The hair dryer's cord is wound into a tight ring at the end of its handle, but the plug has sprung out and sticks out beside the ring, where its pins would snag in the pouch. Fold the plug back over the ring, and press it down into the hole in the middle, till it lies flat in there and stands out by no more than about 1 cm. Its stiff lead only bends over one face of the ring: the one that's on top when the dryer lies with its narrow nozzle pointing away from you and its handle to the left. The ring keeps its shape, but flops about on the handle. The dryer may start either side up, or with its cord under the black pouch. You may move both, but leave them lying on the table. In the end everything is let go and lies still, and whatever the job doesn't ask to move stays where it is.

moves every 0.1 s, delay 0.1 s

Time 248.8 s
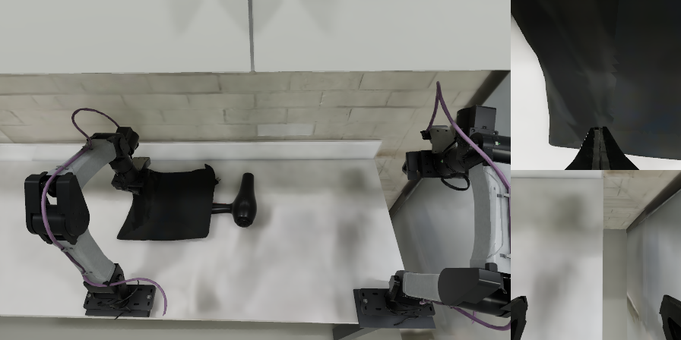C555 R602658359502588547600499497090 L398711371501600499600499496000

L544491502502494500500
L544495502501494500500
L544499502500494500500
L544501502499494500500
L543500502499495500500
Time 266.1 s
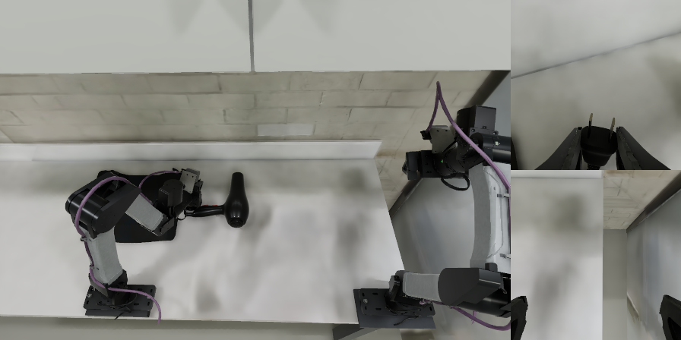C555 R602658359502588547600499497090 L442726393532541585593501464022

L501496501
L501497501
L501497501
L501497501
L501497501
L501498501
L501498501
L501498501
L501498501
L501498501
L501498501500500500521
L501498501500500500521
L501498501500500500519
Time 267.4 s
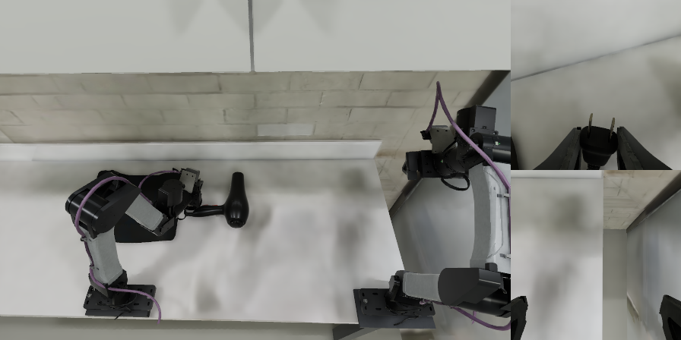C555 R602658359502588547600499497090 L442725393533540586593500464032

L500500500
hold
L500503499
L499504499492500504500
L499505499485500507500
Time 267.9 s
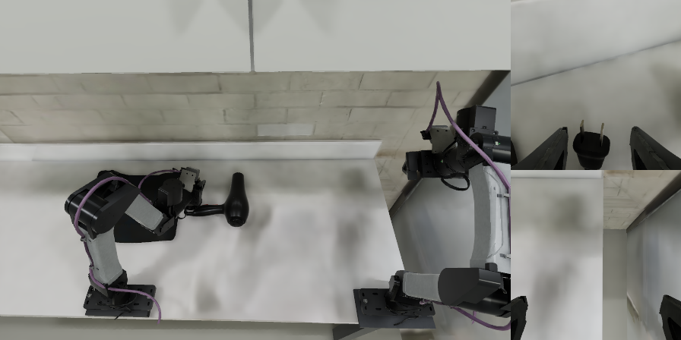C555 R602658359502588547600499497090 L442724394533539586593500464042

L499506498479500509500
L497512495474500511500
L495524488469500514500
L492532483466500515500
L491533481465500516500
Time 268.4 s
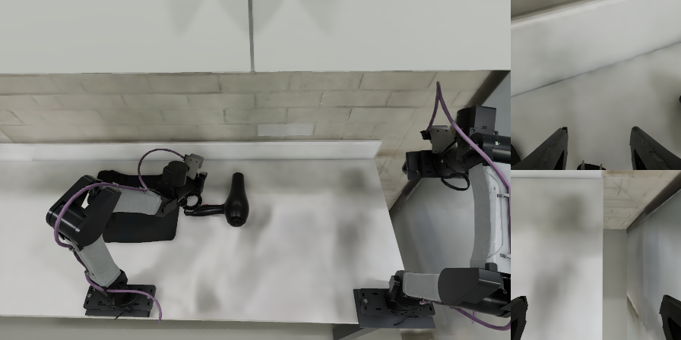C555 R602658359502588547600499497090 L444719398529555578593502464042

L490530480466500515500
L490528480467499515500
L489531478466499516500
L488536476464499517500
L487536474463500517500
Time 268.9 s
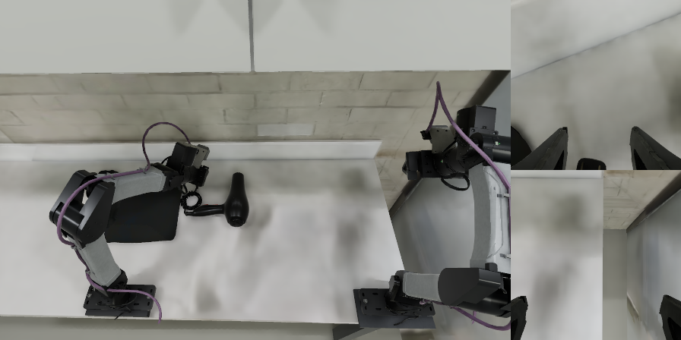C555 R602658359502588547600499497090 L445718398520577560593504463042

L486533474464500516500
L485530473464499516500
L485528472464499516500
L486527471464500517500
L485526470464500517500
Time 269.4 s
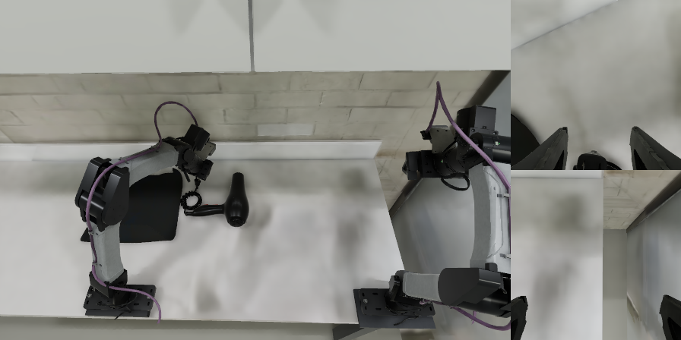C555 R602658359502588547600499497090 L445720398508594534592506462042

L484524468463500517500
L483522467470500514500
L483520467476500511500
L483517467482500509500
L487515475486500507500
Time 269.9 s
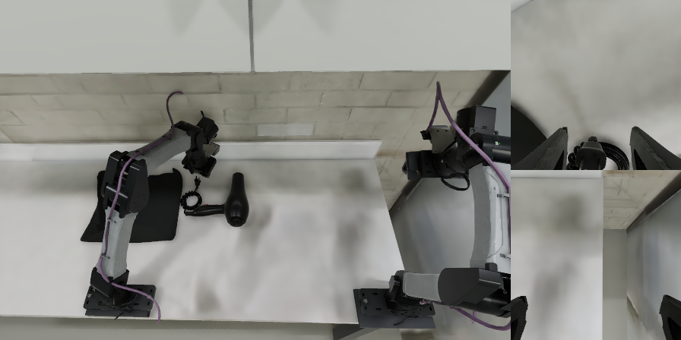C555 R602658359502588547600499497090 L443722395498599511592507461042

L490515481489500505500
L491515484490500505500
L493513486492500504500
L495509490494500503500
L497504494497500501500
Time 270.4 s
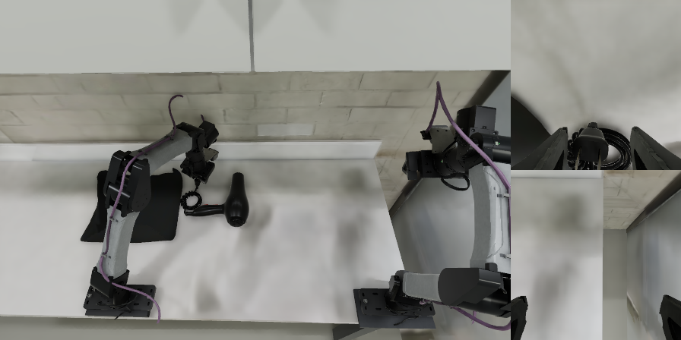C555 R602658359502588547600499497090 L441725391493600503591507460042

L498500497
hold
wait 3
L496501497
L492502495
L494499497
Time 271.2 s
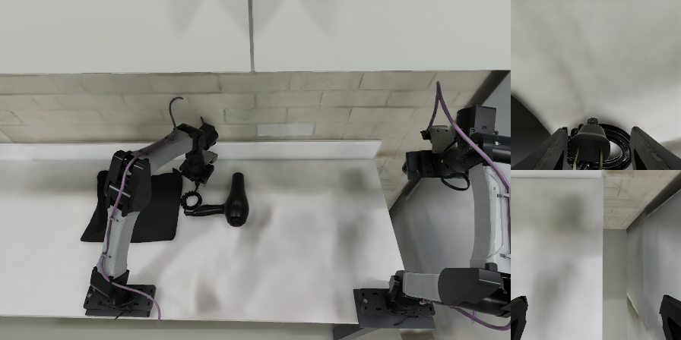C555 R602658359502588547600499497090 L439727389492600499592507460042

L498493503503501499500
L503486508505501498460
L504485508506501498460
L504485508506501498480
L505486508506501497480
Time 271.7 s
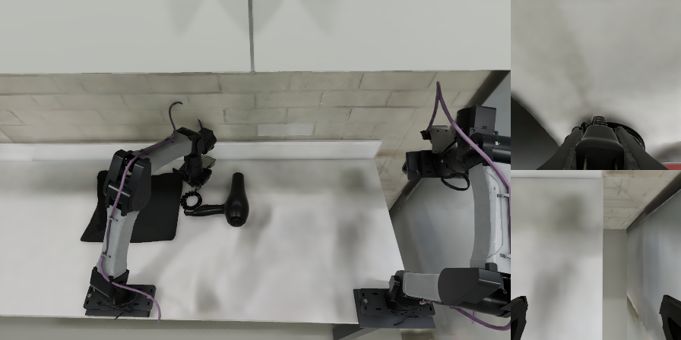C555 R602658359502588547600499497090 L437730386490599496592507460021

L505486507505501497480
L504487506511500495490
L503491503515500493490
L502494501519500491490
L503495505522500490490
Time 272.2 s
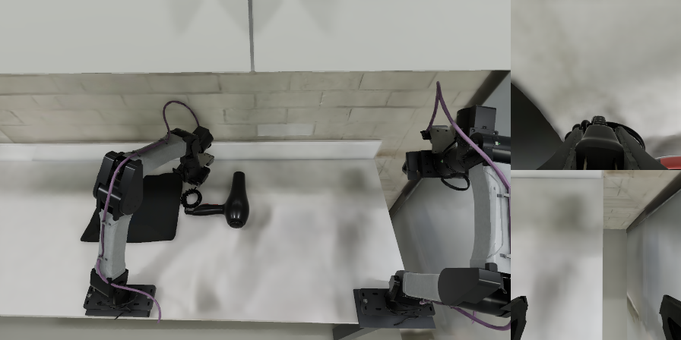C555 R602658359502588547600499497090 L437726386496600505592506460021

L505496510525500490490
L505496512526500489490
L504496513527499489490
L504495514528499489490
L503495513528499489490
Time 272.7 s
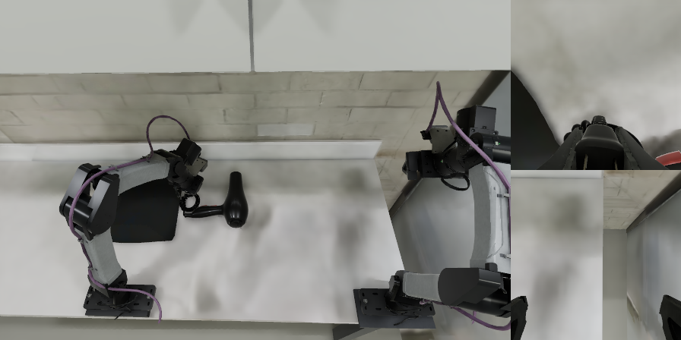C555 R602658359502588547600499497090 L436725383509595529592503461021

L503495513528498490490
L502496512528498490490
L501496511528498490490
L500496510528497490490
L500495510528497489490
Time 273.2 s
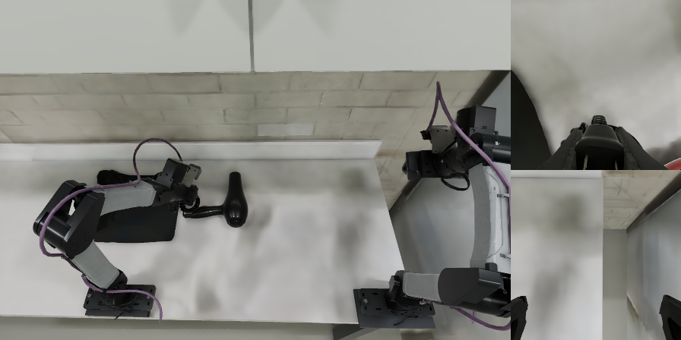C555 R602658359502588547600499497090 L436727381521582554592502461021

L501493511527497489490
L501491512527497489490
L503489512523498490490
L502490511523498491490
L502493510523498491490
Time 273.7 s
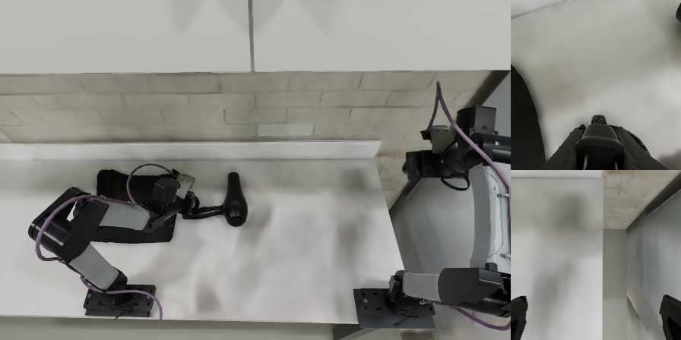C555 R602658359502588547600499497090 L435729380529564571593501462021

L502494509521498491490
L502492509517498494490
L503489509512498495490
L503489509509498497490
L502490508508499497490
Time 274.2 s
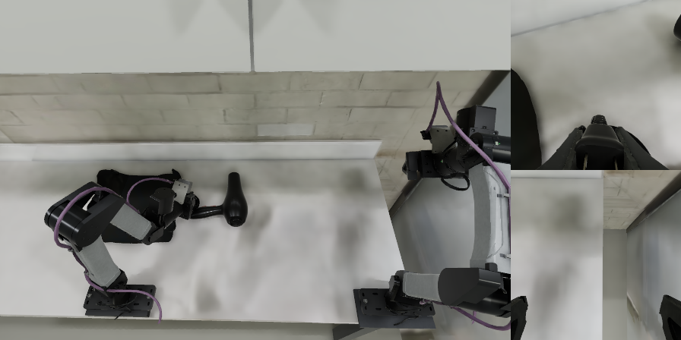C555 R602658359502588547600499497090 L435729381531551580593500463021

L502493506506499498490
L501495505505499498490
L501496505505499499490
L501495504504499499490
L500495504504499499490
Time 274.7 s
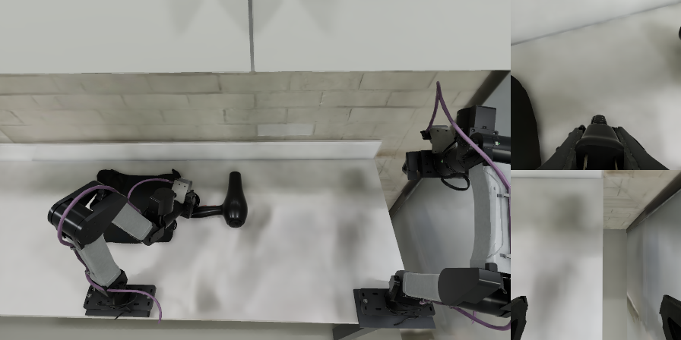C555 R602658359502588547600499497090 L435728382532548582593500464021

L500495503
L499497502
hold
hold
hold
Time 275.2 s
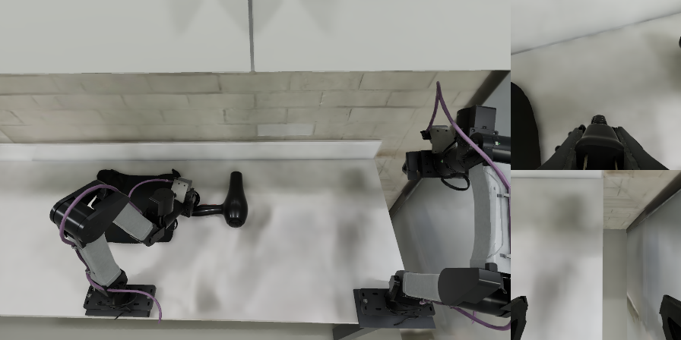C555 R602658359502588547600499497090 L436727383532545583593500464021

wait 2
L500501499499500501522
L500501499499500501522
L500501499499500501520
L501502499
L501502499
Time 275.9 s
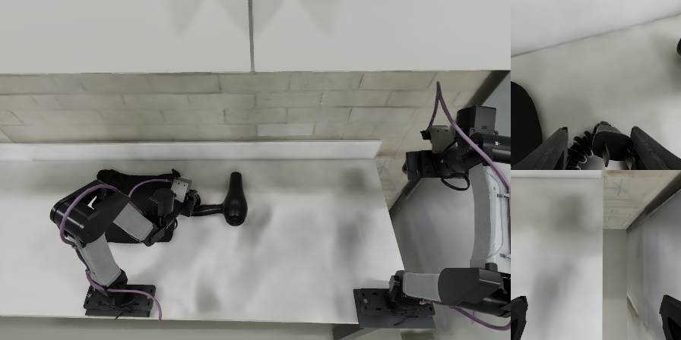C555 R602658359502588547600499497090 L435727384531544584594501465042

L501502499
L501502499
L502500498492501502500
L502496499486501505500
L502493500481501507500
L500496497477501509500
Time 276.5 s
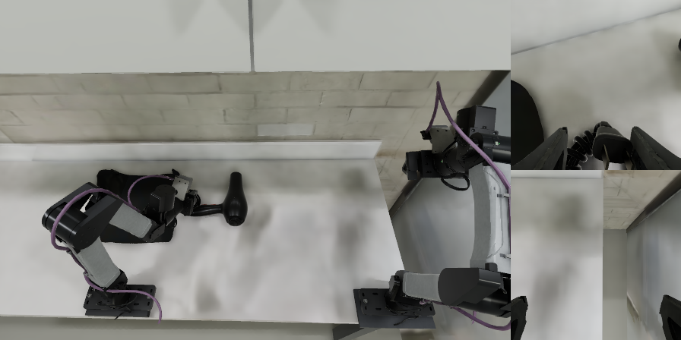C555 R602658359502588547600499497090 L436724385529549582594502465042

L497509489471501512500
L493518484468500514500
L491518482468500514500
L491513482469500513500
L491511483469499512500
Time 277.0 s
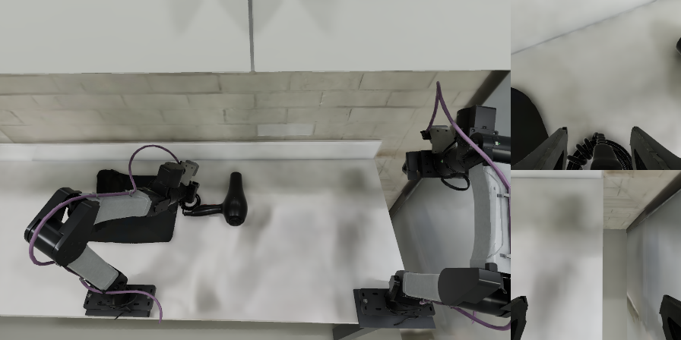C555 R602658359502588547600499497090 L437719386523570567593505463042

L490512483469499512500
L489516482468499513500
L488516479467498513500
L489513479468498513500
L489510480468498513500
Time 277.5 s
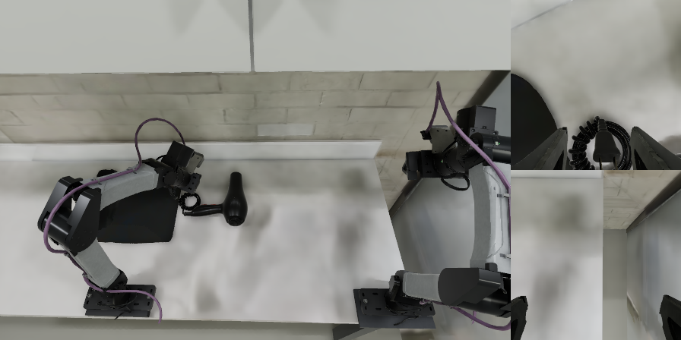C555 R602658359502588547600499497090 L437717386513589545592507461042

L488511479475498510500
L488512479481498507500
L487513478487498504500
L491510485491498503500
L494509490493498501500
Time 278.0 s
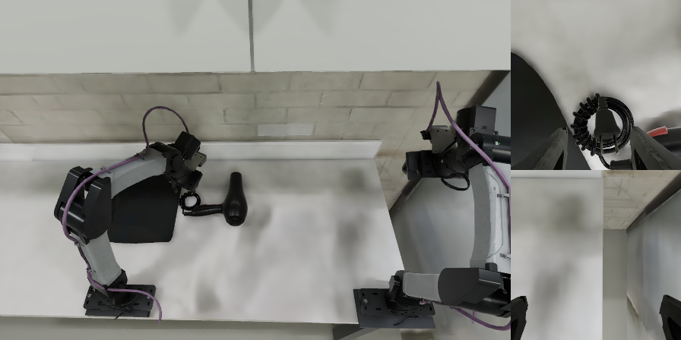C555 R602658359502588547600499497090 L436717382504596527591507460042

L495508492494498501500
L496507494495498501500
L498505496497498501500
L499502499
hold
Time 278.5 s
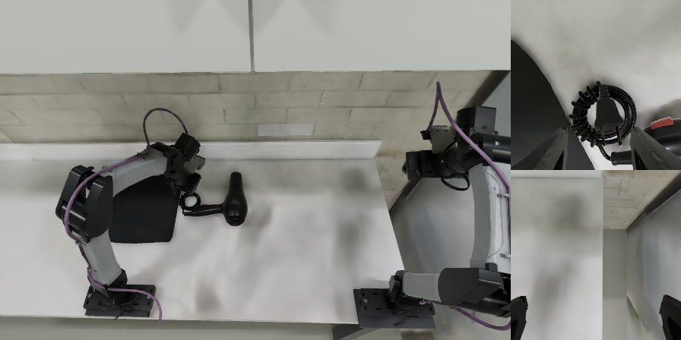C555 R602658359502588547600499497090 L434719380502598522592507461042

L501499502
L501499502
L501499502
hold
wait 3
L503502502500500500460
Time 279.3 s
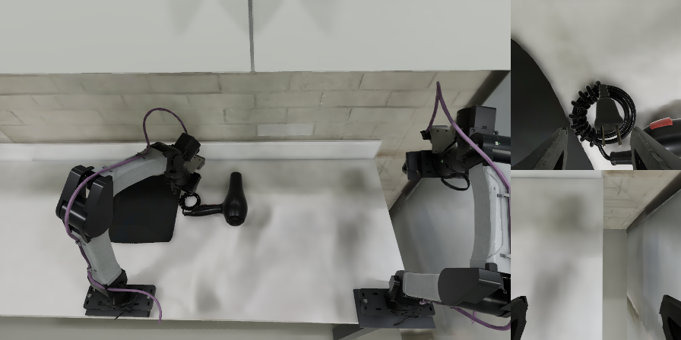C555 R602658359502588547600499497090 L434719380502598522592507462042

L505503503500500500460
L507505503500501500479
L508505503
L507503502
L506501502
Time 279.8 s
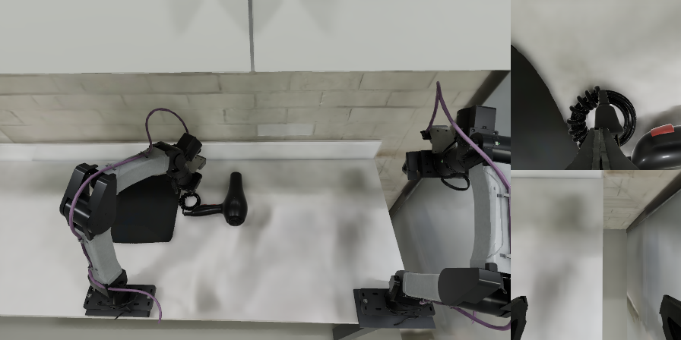C555 R602658359502588547600499497090 L435720381502598521592507462000

L504506499
L503512498
L501517493
L498522487
L496521483
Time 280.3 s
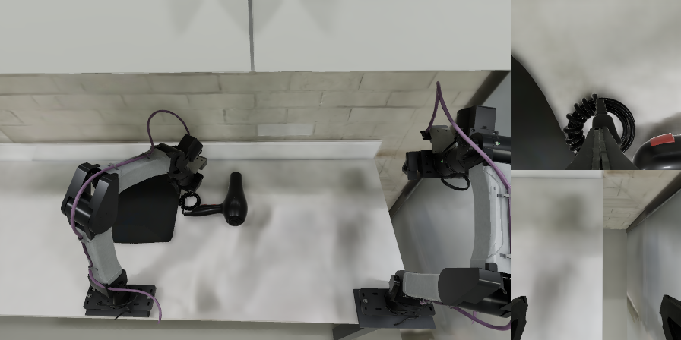C555 R602658359502588547600499497090 L435723381502597522592506462000

L496518483
L498510488
L499507490
L500504492
L499505491
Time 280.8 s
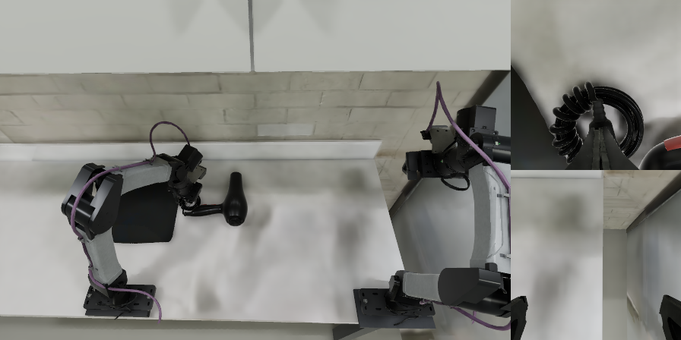C555 R602658359502588547600499497090 L433730377501598520592507462000

L500502492
L501500494
L501501494
L500503494
L500505493
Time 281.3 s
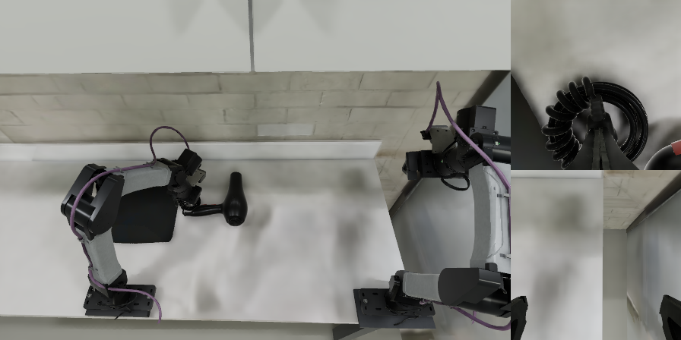C555 R602658359502588547600499497090 L433733376502598521592506462000

L500505493
L500505492
L500505493
L499505493
L499505492
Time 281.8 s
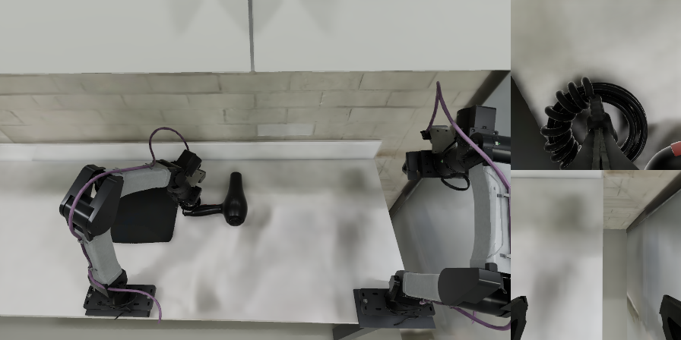C555 R602658359502588547600499497090 L433733376503597522592506462000

L499505492
L499505493
L499505492
L499505492
L499482492499501500514
L499458492499501500506
L499436493500501500540
L500420496501501499537
L499417493501501500540
L496422487498501501540
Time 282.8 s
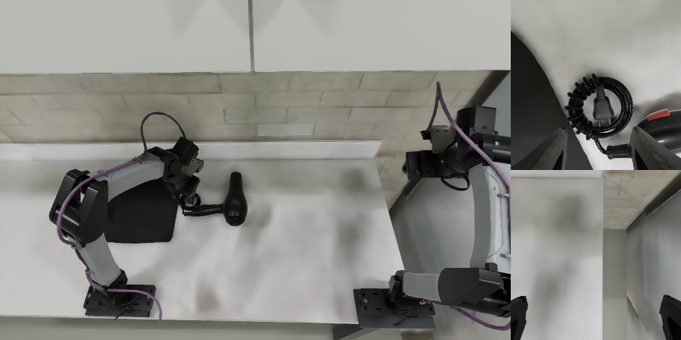C555 R602658359502588547600499497090 L434715378504597525592506462047

L494452482495501503538
L493476481494501503519
L492494481494501503500
L495497485496501502500
L498496491
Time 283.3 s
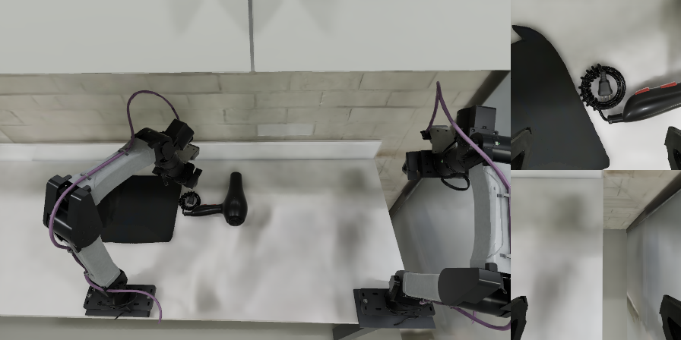C555 R602658359502588547600499497090 L433700376503597522592506462089

L499495493
L500495495
L500495496
L500497497
L499500498
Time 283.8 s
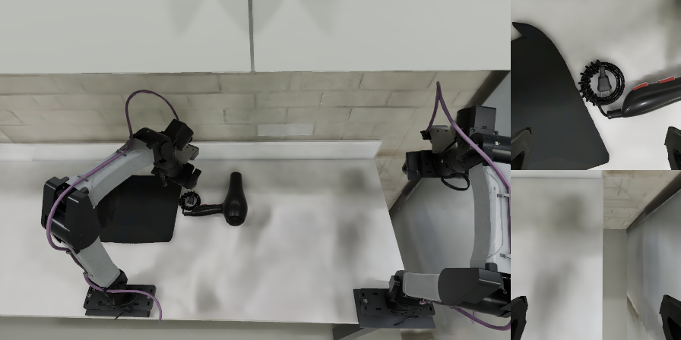C555 R602658359502588547600499497090 L433699375503597523592506462089

L499503499
L499503499
hold
hold
hold
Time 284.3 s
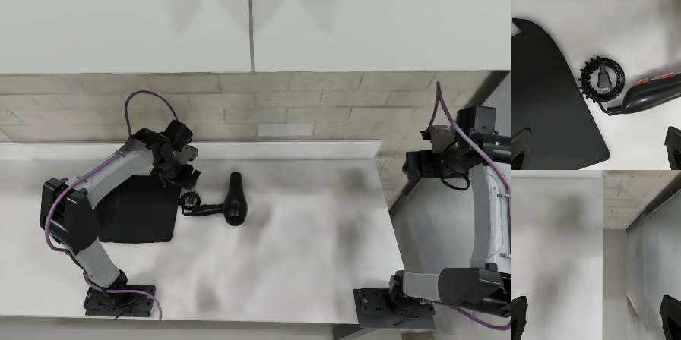C555 R602658359502588547600499497090 L433699374502598522592506462089

hold
hold
hold
hold
hold
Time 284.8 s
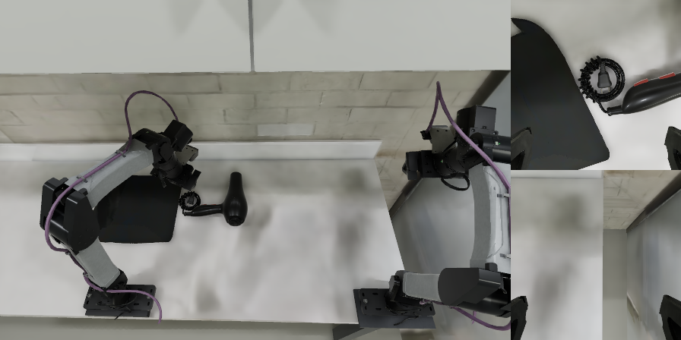C555 R602658359502588547600499497090 L433699374502598522592506462089

hold
hold
hold
hold
hold
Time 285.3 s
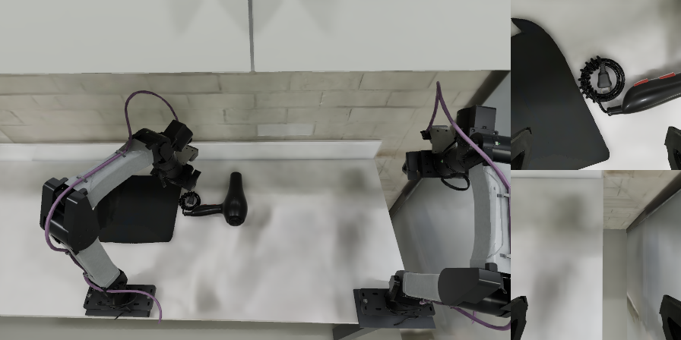C555 R602658359502588547600499497090 L433699374502598522592506462089

done
